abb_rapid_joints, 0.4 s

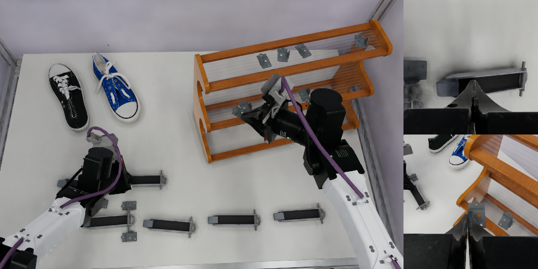R joints 8 78 69 -12 -43 -15, 379 -142 284, 58 77 -28, 80 -61 -1, 2. L joints -21 87 38 1 3 -28, 320 159 33, 61 -29 -74, -1 -93 36, 0. Camera 7 2 1003, 41 -5 -91, -4 -100 4
T_ROB_R: MoveAbsJ [8.0,78.2,68.6,-12.1,-42.5,-14.8], vmax, fine, tool0;
T_ROB_R: g_MoveTo 2.3;
T_ROB_L: MoveAbsJ [-20.6,86.8,37.7,1.4,2.9,-27.7], vmax, fine, tool0;
T_ROB_L: g_MoveTo 0.0;

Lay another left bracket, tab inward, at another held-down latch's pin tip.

T_ROB_R: MoveAbsJ [16.2,78.1,60.9,-0.9,-38.9,-13.7], vmax, fine, tool0;
T_ROB_R: g_MoveTo 0.0;
T_ROB_L: MoveAbsJ [-20.4,87.6,37.6,0.0,2.9,-27.4], vmax, fine, tool0;
